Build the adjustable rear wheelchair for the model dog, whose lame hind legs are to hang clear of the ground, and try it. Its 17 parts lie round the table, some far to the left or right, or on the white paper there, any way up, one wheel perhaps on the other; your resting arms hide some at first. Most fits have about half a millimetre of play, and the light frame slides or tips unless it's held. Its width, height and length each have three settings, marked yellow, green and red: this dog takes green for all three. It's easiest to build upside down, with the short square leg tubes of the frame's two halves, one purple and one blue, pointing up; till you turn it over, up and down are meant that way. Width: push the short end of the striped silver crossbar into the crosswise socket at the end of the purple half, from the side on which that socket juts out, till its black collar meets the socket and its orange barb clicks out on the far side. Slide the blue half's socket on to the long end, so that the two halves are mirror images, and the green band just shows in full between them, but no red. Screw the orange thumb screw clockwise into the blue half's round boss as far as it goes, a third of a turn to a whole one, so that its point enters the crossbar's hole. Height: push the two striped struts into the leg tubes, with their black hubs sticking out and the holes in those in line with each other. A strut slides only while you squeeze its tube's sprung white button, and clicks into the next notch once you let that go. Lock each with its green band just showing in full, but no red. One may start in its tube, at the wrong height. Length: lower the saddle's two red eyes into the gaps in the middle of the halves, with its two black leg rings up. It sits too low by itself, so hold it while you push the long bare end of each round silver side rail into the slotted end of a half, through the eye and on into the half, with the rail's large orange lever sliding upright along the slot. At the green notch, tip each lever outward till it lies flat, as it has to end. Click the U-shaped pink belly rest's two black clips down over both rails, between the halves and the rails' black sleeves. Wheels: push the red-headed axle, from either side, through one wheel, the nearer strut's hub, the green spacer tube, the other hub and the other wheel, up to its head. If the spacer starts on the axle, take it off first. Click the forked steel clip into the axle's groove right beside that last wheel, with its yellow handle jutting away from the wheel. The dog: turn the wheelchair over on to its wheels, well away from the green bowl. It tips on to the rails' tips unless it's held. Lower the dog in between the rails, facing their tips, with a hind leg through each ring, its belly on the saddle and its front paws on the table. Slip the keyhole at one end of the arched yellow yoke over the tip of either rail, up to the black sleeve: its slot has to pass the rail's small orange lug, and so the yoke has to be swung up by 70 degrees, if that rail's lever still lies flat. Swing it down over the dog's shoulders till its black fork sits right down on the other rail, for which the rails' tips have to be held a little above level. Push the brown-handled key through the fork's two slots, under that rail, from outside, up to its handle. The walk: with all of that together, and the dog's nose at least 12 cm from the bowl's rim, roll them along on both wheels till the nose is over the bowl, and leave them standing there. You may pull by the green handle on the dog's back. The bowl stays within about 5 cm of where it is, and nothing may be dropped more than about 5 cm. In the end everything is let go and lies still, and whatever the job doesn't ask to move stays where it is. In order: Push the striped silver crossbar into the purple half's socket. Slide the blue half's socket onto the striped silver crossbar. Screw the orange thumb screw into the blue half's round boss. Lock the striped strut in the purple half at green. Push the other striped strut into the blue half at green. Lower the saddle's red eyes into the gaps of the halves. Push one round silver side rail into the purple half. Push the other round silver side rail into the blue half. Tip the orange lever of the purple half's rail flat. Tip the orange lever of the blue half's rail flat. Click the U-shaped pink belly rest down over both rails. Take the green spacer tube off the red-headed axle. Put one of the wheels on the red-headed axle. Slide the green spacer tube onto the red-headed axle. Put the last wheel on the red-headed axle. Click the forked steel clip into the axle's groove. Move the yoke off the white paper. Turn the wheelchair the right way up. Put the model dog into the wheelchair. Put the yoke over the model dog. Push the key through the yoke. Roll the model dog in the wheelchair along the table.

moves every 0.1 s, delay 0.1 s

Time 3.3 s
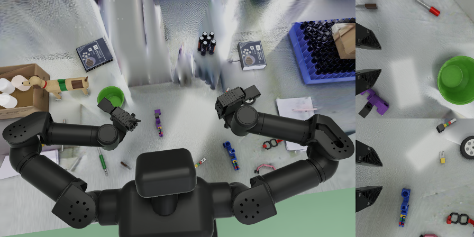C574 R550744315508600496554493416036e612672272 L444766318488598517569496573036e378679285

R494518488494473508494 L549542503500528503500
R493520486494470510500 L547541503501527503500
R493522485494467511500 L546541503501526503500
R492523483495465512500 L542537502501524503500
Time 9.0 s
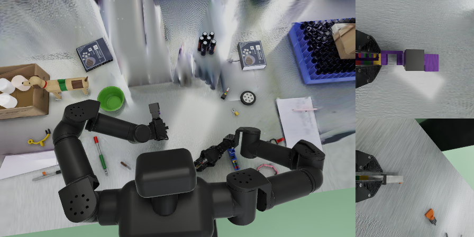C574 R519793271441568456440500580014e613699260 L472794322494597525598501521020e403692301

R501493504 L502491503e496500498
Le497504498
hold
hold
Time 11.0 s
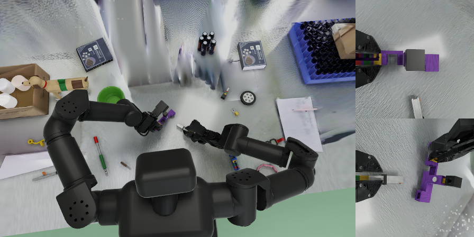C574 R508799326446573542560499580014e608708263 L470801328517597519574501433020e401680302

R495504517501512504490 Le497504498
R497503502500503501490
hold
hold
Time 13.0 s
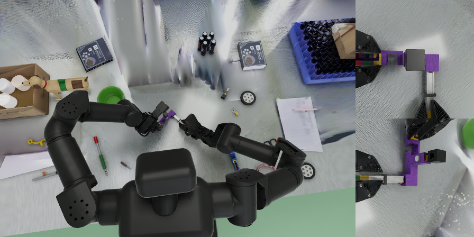C574 R503800334447570548568500574014e602716265 L470802328517597520574501433020e401681302

R496499505
R496498505
R497498503
R499499501
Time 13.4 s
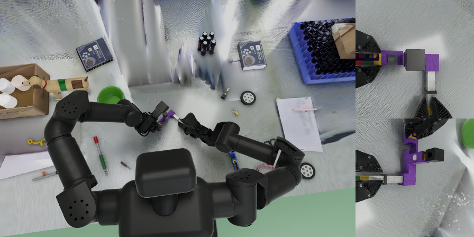C574 R502800335448570548568500574014e601717266 L470802329517597520574501433020e401681302

R499498501
R499498501
R499499501
R499499501
R499498501
R499498501
R499498501
R499499501
R499499501
R499499501
R499498501
R495499504
R492499507
R490499508500499501490
R490498509
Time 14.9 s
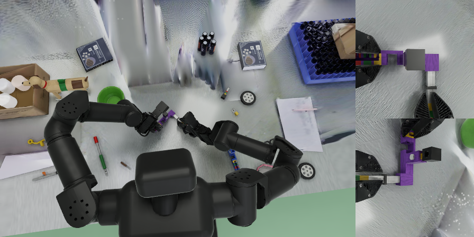C574 R500800337447570548567500574014e600718267 L471802328517597519574500433020e401681302

R491498508
R492498507
R493499506501500501490
R494499506
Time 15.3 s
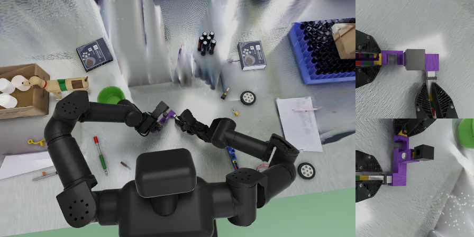C574 R497800340447570548567500574014e598719269 L471802328517597520574500433020e401681302

R494499505
R494499505
R495499504500499501490
R497499502
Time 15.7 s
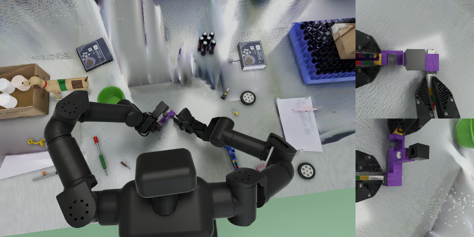C574 R495800341446569548567501574014e596720270 L470802329517597520574501433020e401681302

R498498502
R498498501
R498498501
R499498501
R499498501
R498498501
R498498501
R499498501
R499498501
R498498501
R498498501
R499498501
R499498501
R498498501
R498498501501500500514
R499498501501500500512
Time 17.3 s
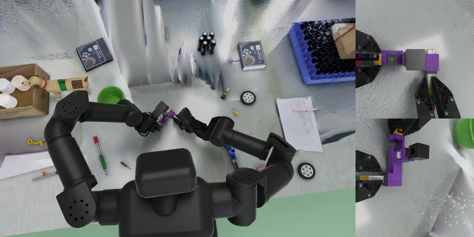C574 R495800341446569548567501575015e596720270 L470802329517597520574501433020e401681302

R499498501501500501510
L497501502
R501502499 L497501502
R502503499 L497501502
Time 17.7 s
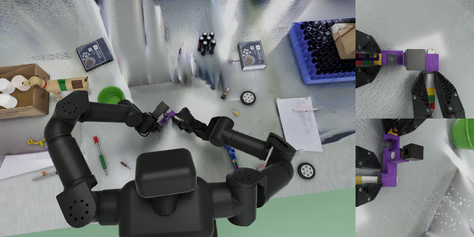C574 R494799342445568549567501575025e596720270 L471801328518597519574500432020e401681302

R502502499 L497501501
R502502499 L498501501
R502502499
R507495493499500499500
R513488488
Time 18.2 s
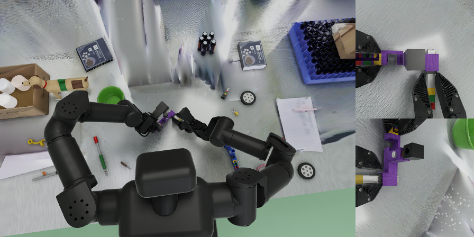C574 R495798341445568548567501575025e598719269 L471802328517597519574500432020e401681302

R518479486
R520474485
R530473484499493495512
R539475482499487491512
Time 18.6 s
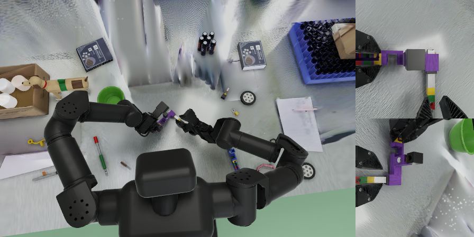C574 R502789334444571544563501578027e606709265 L471802328517597519574500432020e401681302

R550477481500485490509
R554482475499482490500
R561489471498482489500
R563491469498483490500
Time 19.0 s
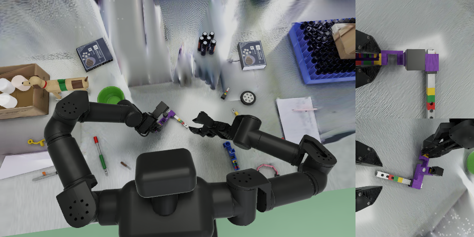C574 R526780322445579526537495593036e616688255 L470802328517597519574500432020e401681302

R563493468498483492500
R563496468498483493500
R565500467497483494500
R565501467497482494500
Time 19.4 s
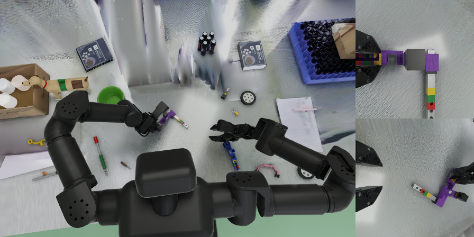C574 R549777309446584509508495600036e620671245 L470802328517597519574501432020e401681302

R563505467497481495500e498472491
R560506468497481496500e498482498
R553512468496479496500
R544515471497478498500
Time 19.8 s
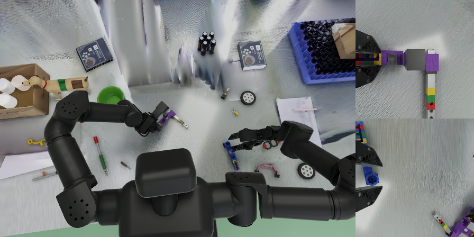C574 R569779297450586492481498598036e619665242 L470802328517597519574501432020e401681302

R523511484498488500500
R508506495
R500501498
R501501498
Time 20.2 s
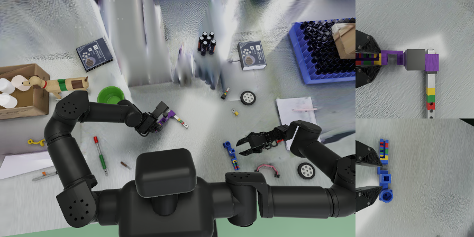C574 R575782293451586485470500595036e620668244 L470802328517597520574501432020e401681302

R501501498
R501501498
R501501498
R501501498
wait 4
R495509498
R489519497
R487523496
R487521497500501500500
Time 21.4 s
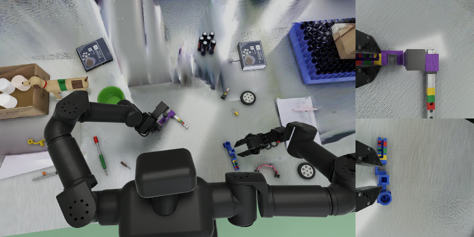C574 R571788292451586485470500595036e620671245 L470802328517597520574501432020e401681302

R490518497
R491515497
R494510498
R497505500
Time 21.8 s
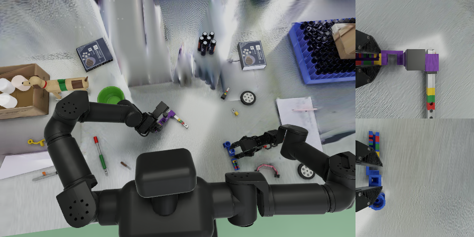C574 R568794291451586485471500596036e620675246 L470802328517597520574501432020e401681302

R500502501500500499465
R500501501500500499465
R500500500500500500475
R500500501501500500481
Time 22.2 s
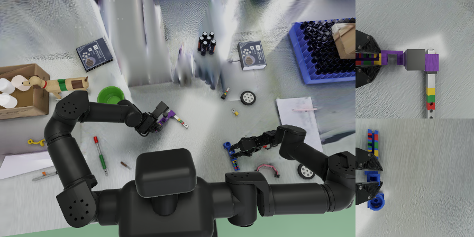C574 R568794291452586485471500596020e620676246 L470802328517597520574501432020e401681302

R500500501501500500481
R500500501500500500481
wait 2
R500490501
R501480501
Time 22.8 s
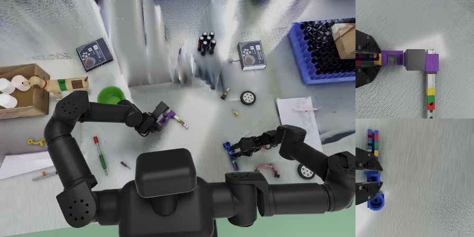C574 R567793290451586485471501596020e620674246 L470802328517597520574501432020e401681302

R504470503
R506465504
R504477504
R502492504
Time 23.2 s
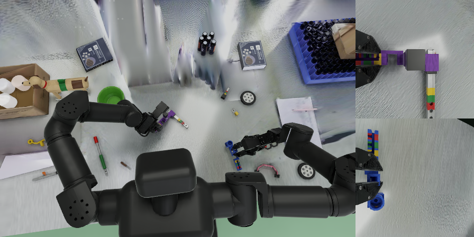C574 R569782291452586485471501596020e620668244 L470802328517597520574501432020e401681302

R500498501
R500499502
R500499502
R500499502
R500499502
R500499502
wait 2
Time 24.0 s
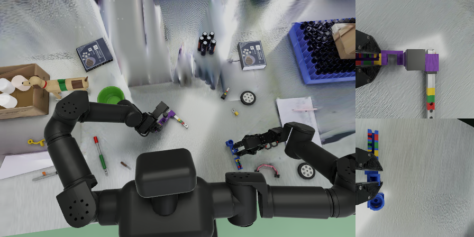C574 R569782291452586485471500596020e620667243 L470802328517597520574501432020e401681302

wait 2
R476501504500507499490
R453502509500515498490
R435503514501521499490
R432506520501527499490
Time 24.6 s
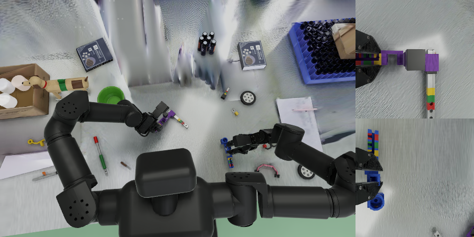C574 R555784297453588497494500600020e619671245 L470802328517597520574501432020e401681302

R428507521500529501490
R430508524501529501490
R431508524501529502490
R431508523501529503490
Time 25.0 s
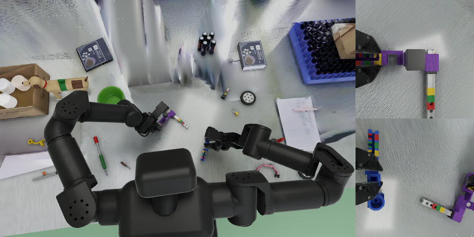C574 R525789308458588521545500590020e614694256 L470802328517597520574501432020e401681302

R441508520502526503490
R450509518502525503490e463568511
R472507507500513502490e477542500
R489504498499503502490
